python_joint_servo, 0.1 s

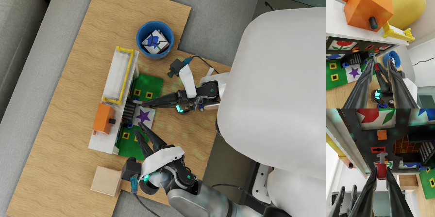R joints -9 0 22 15 94 19 9, 291 -18 115, 86 50 5, 0 9 -100, 12. L joints -5 5 -11 -31 -45 14 47, 279 58 197, 77 -55 -32, -21 -69 69, 21. Camera 202 130 955, 6 -17 -98, -94 -34 0
right.servo_j([-0.160, 0.009, 0.376, 0.265, 1.637, 0.330, 0.149])
right.gripper.move(0.012)
left.servo_j([-0.096, 0.079, -0.191, -0.544, -0.787, 0.249, 0.819])
left.gripper.move(0.021)

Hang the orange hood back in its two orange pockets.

right.servo_j([-0.185, 0.007, 0.423, 0.292, 1.722, 0.355, 0.114])
right.gripper.move(0.000)
left.servo_j([-0.106, 0.046, -0.165, -0.544, -0.821, 0.286, 0.826])
left.gripper.move(0.022)
